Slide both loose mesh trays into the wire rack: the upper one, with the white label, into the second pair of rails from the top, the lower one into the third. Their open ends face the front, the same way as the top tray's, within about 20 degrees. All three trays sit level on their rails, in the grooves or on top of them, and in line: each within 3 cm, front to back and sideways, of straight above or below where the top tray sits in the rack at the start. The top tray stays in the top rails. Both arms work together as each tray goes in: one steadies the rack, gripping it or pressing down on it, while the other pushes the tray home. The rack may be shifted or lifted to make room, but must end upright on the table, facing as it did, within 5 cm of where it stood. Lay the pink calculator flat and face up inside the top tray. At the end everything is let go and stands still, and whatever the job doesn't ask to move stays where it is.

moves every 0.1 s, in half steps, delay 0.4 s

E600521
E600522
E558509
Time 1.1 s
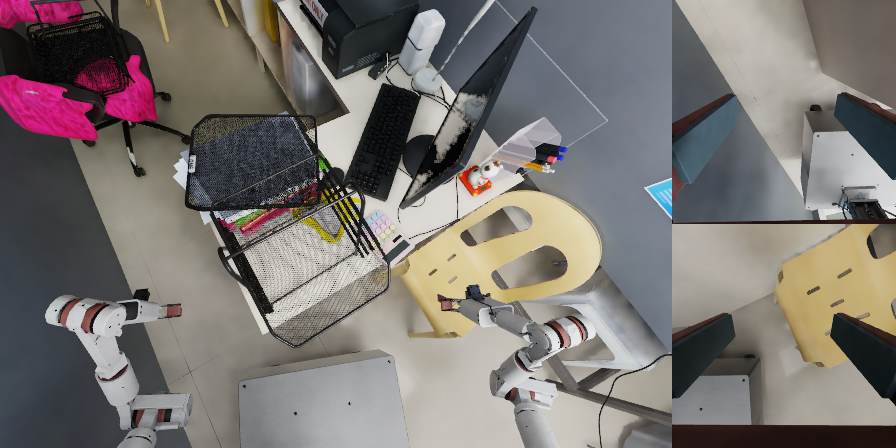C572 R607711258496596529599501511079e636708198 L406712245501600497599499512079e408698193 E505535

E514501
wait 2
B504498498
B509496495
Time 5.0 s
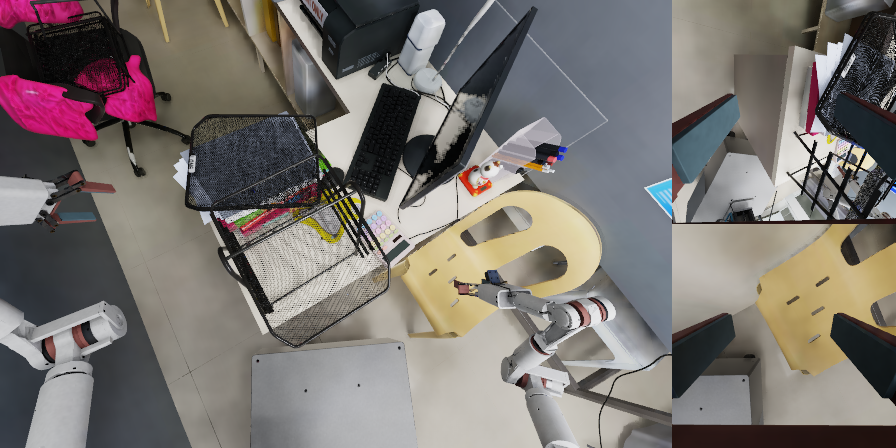C572 R621711268498596529600501505079e646708206 L393655303542585533566447554079e385657232 E520538

L545522551505520493500e502494505
L577540584507532488500e505488509
L588556593506532485500e506482511
L577558582506524487500e504484511
L549542552504514491500e503488508
L518518519502506496500e501494503
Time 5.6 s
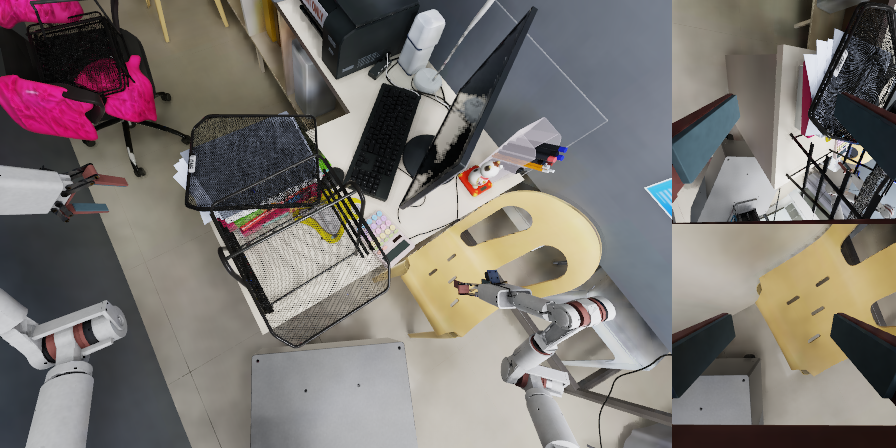C572 R621711268498596529600501505079e646708206 L403660313550581530569442542079e386656233 E520538

L502504501
hold
hold
hold
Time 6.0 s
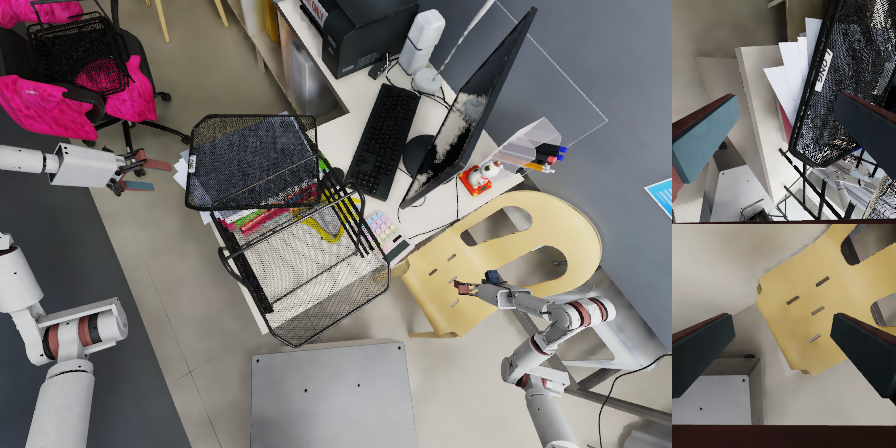C572 R621711268498596529600501505079e646708206 L414668325559576526570436531079e387654234 E520538

L507508503
L514516508
L517518510
L518520508
L518522508
L518520508
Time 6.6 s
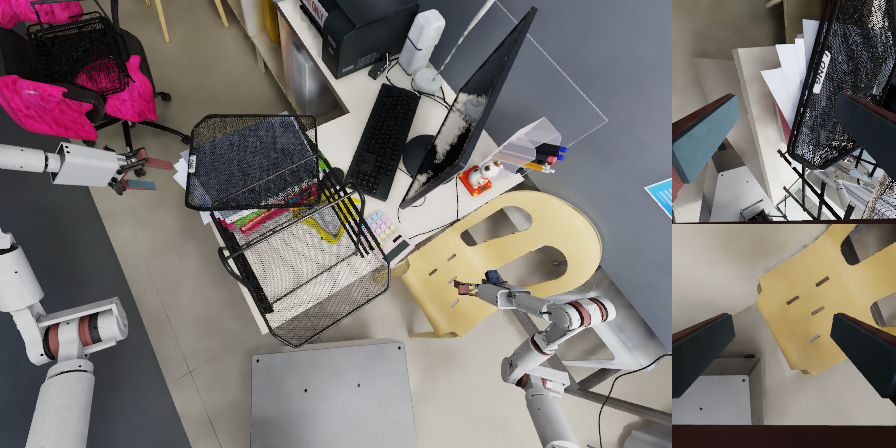C572 R621711268498596529600501505079e646708206 L415669326559576527570435531079e387654234 E520538

L518520508
L516520507
L515520506
L515518506
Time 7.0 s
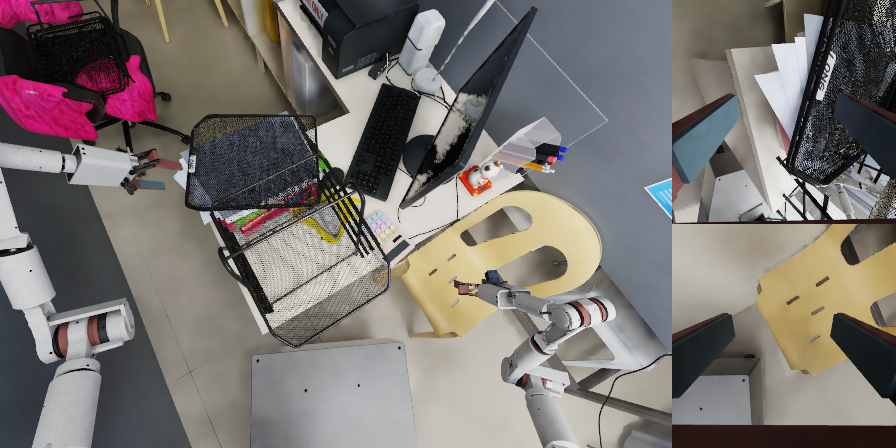C572 R621711268498596529600501505079e646708206 L419673328559576527570435531079e389656234 E520538

L509516504
L504512502
L500510500
L500506500
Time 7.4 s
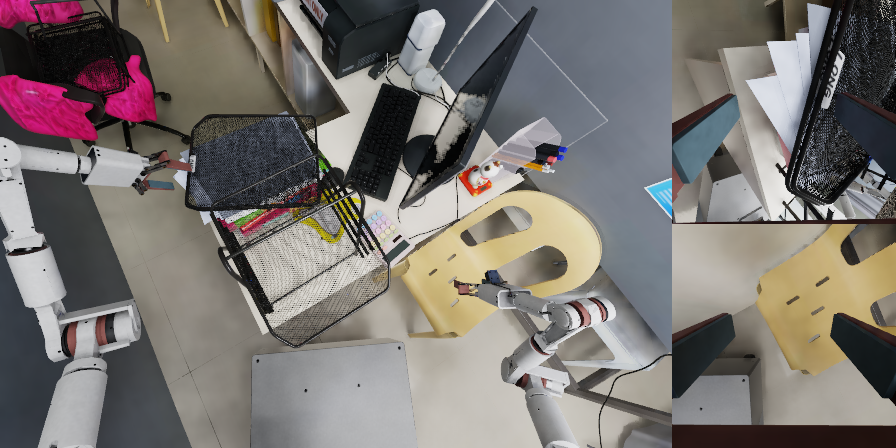C572 R621711268498596529600501505079e646708206 L422677330559576527570435531079e391658235 E520538

L492502499
L484500497
L477500498
L474500499
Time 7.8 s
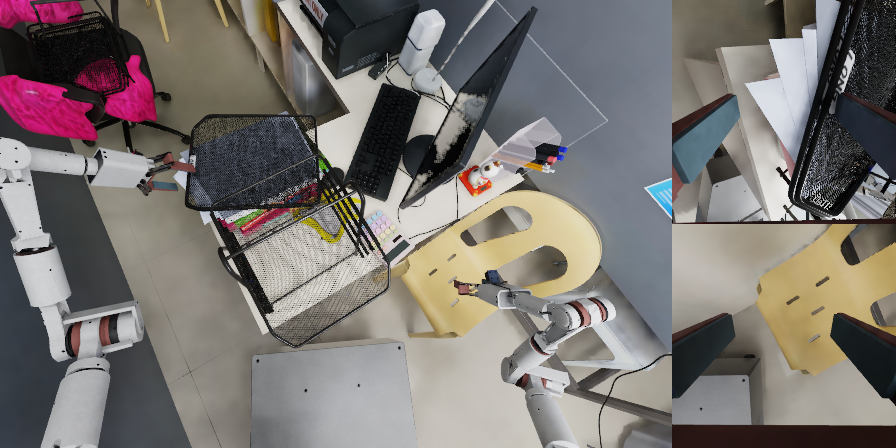C572 R621711268498596529600501505079e646708206 L422679330559576526570435531079e391659234 E520538

L470502498
L470500498
L470500498
L472500499
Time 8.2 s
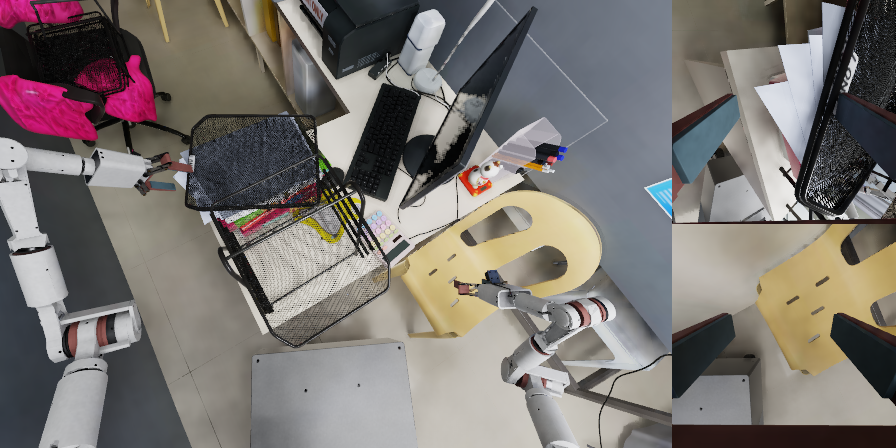C572 R621711268498596529600501505079e646708206 L419679330559576526570435530079e390658234 E520538

L472502499
L472502499
L481500498
L483500499
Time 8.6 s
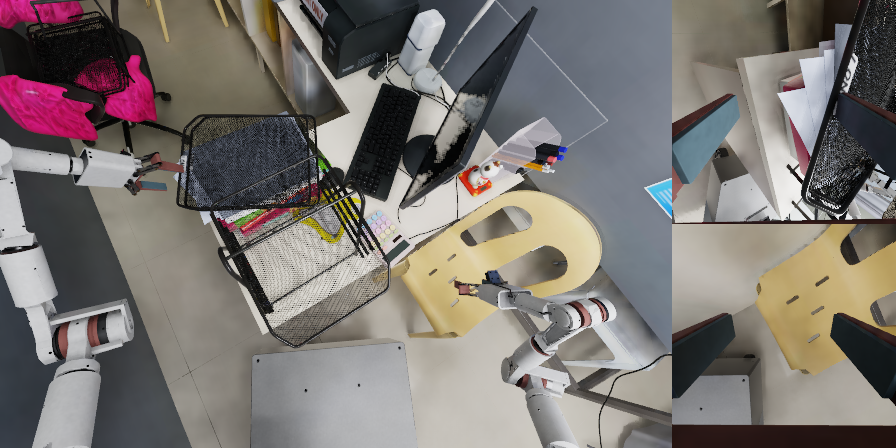C572 R621711268498596529600501504079e646708206 L415679330559576526570435530079e388657234 E520538

L481502498
L481500498
L483500499
L486500498
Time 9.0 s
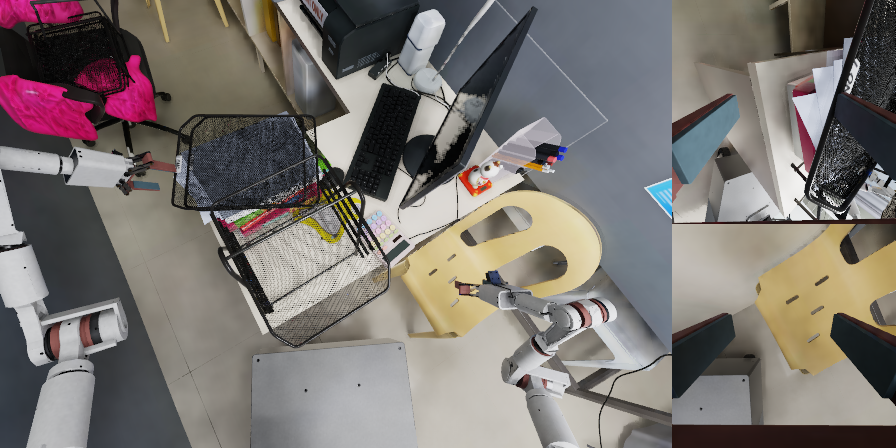C572 R621711267498596529600501504079e646708206 L410679330559576526570435530079e386655234 E520538

L486500498
L487500499
L489500500
L489500500
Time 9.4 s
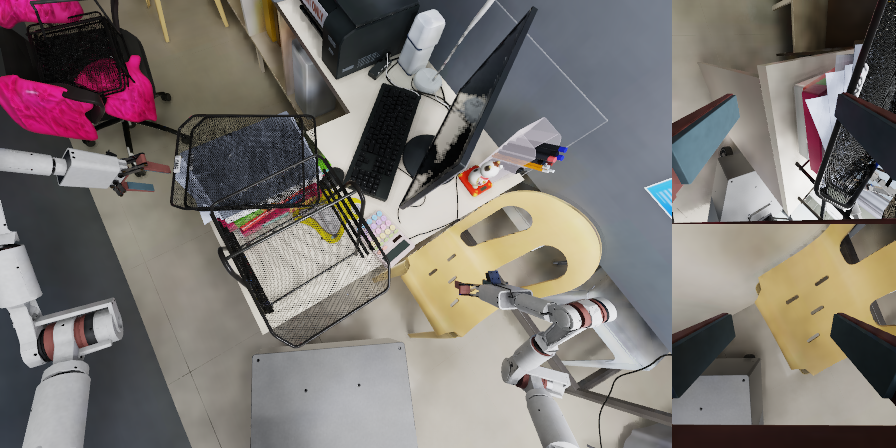C572 R621711267498596529600501504079e646708206 L406680329559577526570436531079e384653233 E520538

L489500500e488490497
L489500500
L490500498
L494500499
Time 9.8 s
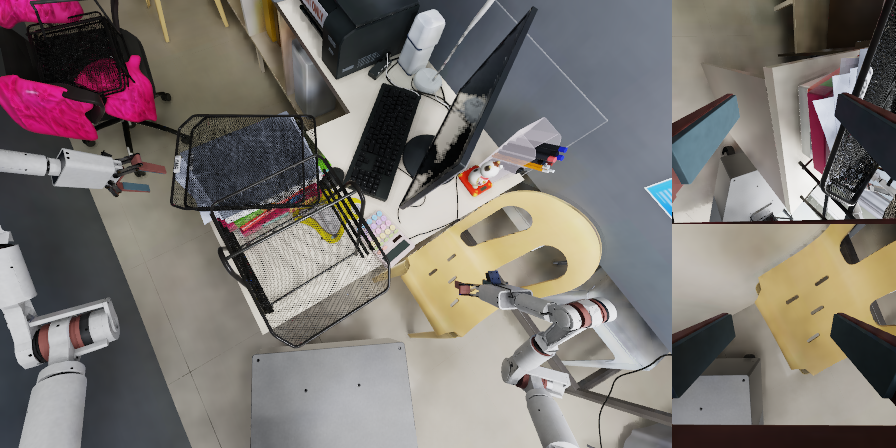C572 R621711267498596529600501504079e646708206 L404680329559577526570436531079e383652233 E520538

L496500500
L494500499
L494500499
L496500500
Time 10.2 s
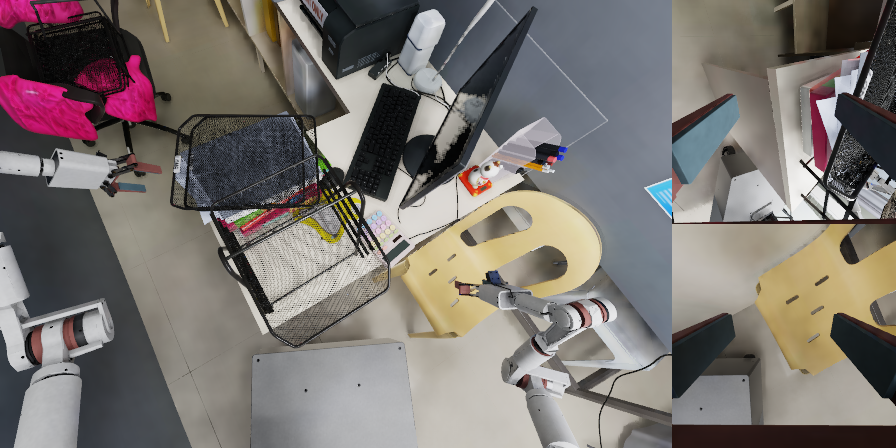C572 R621711267498596529600501504079e646708206 L402680328559576526570435531079e381651232 E520538

L496500500
L496500500
L496500500
L494500499
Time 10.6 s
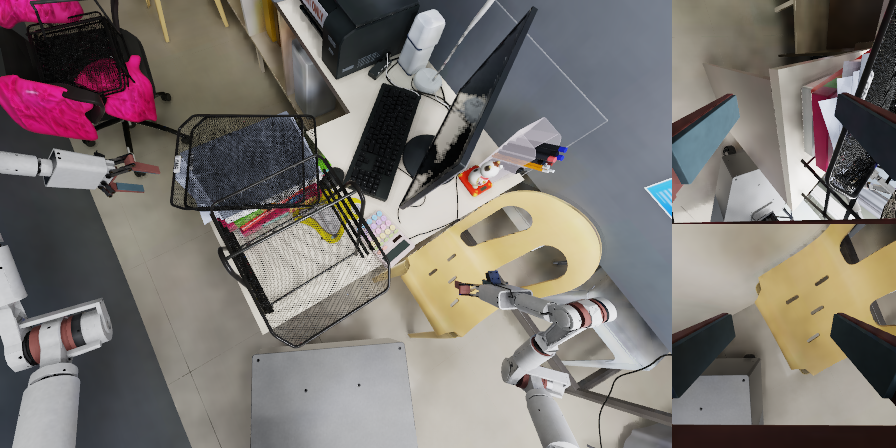C572 R621711267498596529600501504079e646708206 L401680328559576526570435531079e381651232 E520538

L494500499
L496500500
L496498500
L496498500
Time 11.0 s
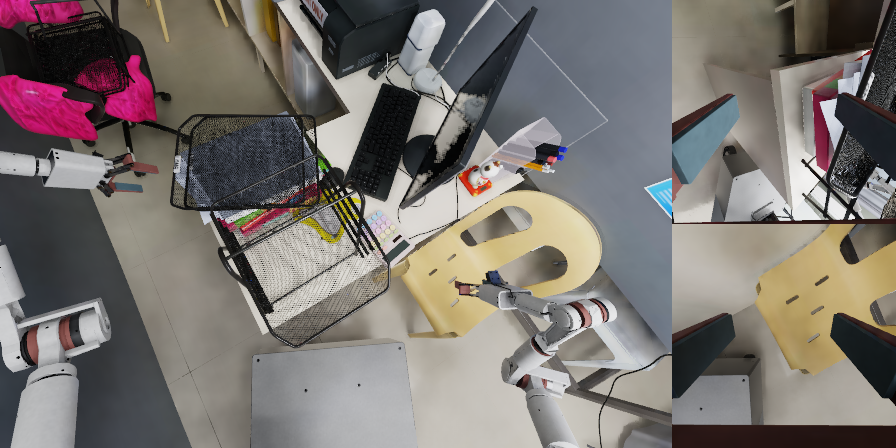C572 R621711267498596529600501504079e646708206 L400680328559576526570435531079e381650232 E520538

L496500498
hold
hold
hold
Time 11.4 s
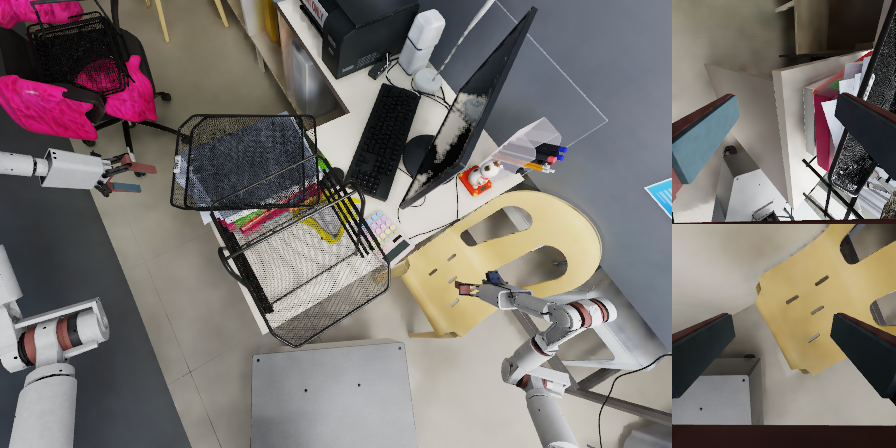C572 R621711267498596529600501504079e646708206 L399680328559576526570435531079e380650232 E520538

hold
L509494504499500502500
L519488506497500503500
L522486505498500505500
L524484506
L525488507498502504500
L525488507498502505500
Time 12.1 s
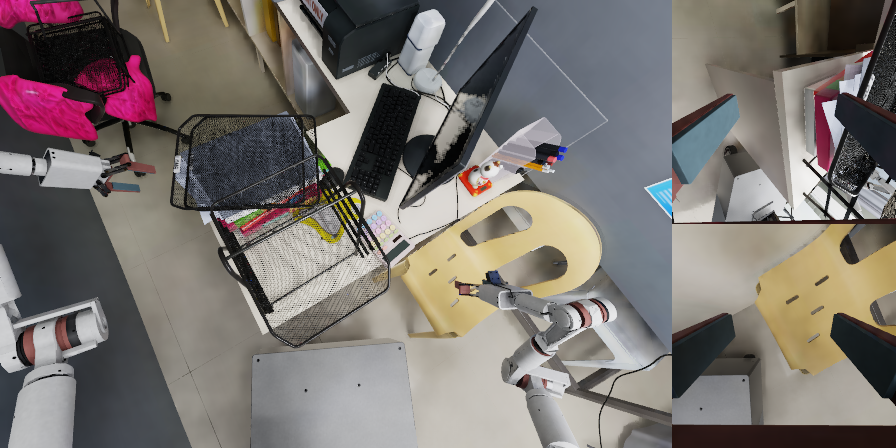C572 R621711267498596529600501504079e646708206 L400678329558577526570436531079e381649233 E520538

L526490505
L525496502498500504500
L528498501
L528500501498500504500
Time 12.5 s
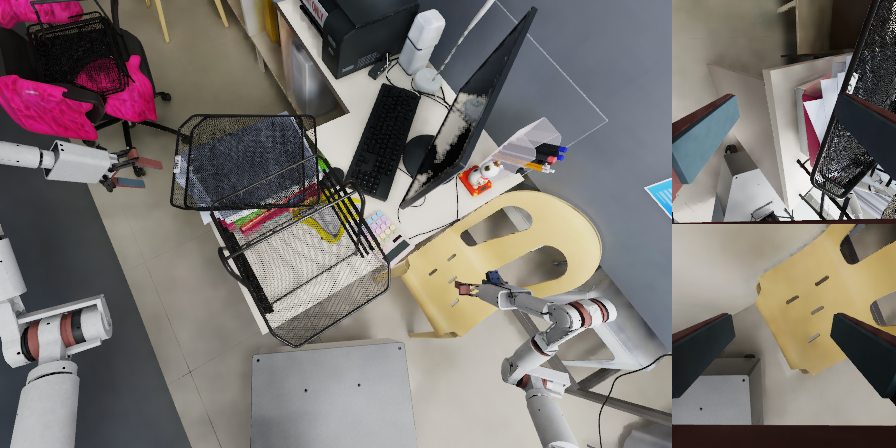C572 R621711267498596529600501504079e646708206 L404676330556579524572439532079e383648235 E520538

L522506501
L517510501
L511514500
L509516500
